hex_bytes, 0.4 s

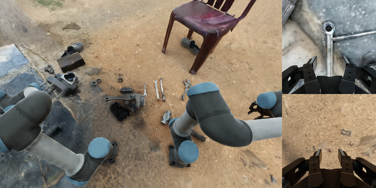R 738 810 320, 0 100 -1, 54 0 -84, 36. L -831 1005 396, 0 100 0, -19 0 98, 52. Camera 1072, 2 87 50, 100 -2 0

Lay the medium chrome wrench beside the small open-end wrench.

80080080080080080092E7FF80182480080080063F
